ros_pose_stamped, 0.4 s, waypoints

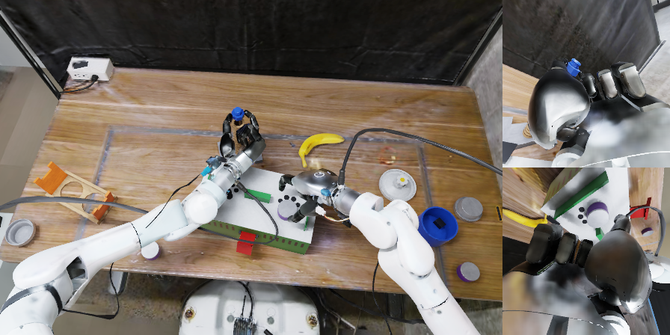R 453 -87 183, -8 33 -94, -97 -25 0, 71, tips -36 -121 242, -34 -206 243, -7 -144 142, 13 -146 137, 32 -150 128. L 690 58 222, 91 28 29, 30 -96 0, 29, tips -33 150 231, -35 190 233, -12 153 144, 5 159 133, 24 162 123. Camera 111 -8 1038, 46 2 -89, 5 -100 0
right_pose: {position: {x: 0.4530, y: -0.0873, z: 0.1832}, orientation: {x: -0.780, y: 0.603, z: 0.133, w: 0.106}}
right_gripper: {position: 0.0713}
right_thumb: {thumb_x: -0.0361, thumb_y: -0.1212, thumb_z: 0.2416}
right_index: {index_x: -0.0339, index_y: -0.2056, index_z: 0.2425}
right_middle: {middle_x: -0.0075, middle_y: -0.1442, middle_z: 0.1421}
right_ring: {ring_x: 0.0127, ring_y: -0.1458, ring_z: 0.1372}
right_little: {little_x: 0.0321, little_y: -0.1496, little_z: 0.1279}
left_pose: {position: {x: 0.6901, y: 0.0578, z: 0.2216}, orientation: {x: -0.588, y: -0.087, z: -0.795, w: 0.121}}
left_gripper: {position: 0.0294}
left_thumb: {thumb_x: -0.0328, thumb_y: 0.1497, thumb_z: 0.2314}
left_index: {index_x: -0.0349, index_y: 0.1905, index_z: 0.2333}
left_middle: {middle_x: -0.0123, middle_y: 0.1527, middle_z: 0.1443}
left_ring: {ring_x: 0.0053, ring_y: 0.1586, ring_z: 0.1331}
left_little: {little_x: 0.0240, little_y: 0.1623, little_z: 0.1228}

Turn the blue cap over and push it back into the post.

right_pose: {position: {x: 0.4529, y: -0.0872, z: 0.1832}, orientation: {x: -0.780, y: 0.603, z: 0.133, w: 0.105}}
right_gripper: {position: 0.0740}
right_index: {index_x: -0.0338, index_y: -0.2053, index_z: 0.2425}
left_pose: {position: {x: 0.6856, y: 0.0592, z: 0.2084}, orientation: {x: -0.590, y: -0.077, z: -0.794, w: 0.123}}
left_gripper: {position: 0.0000}
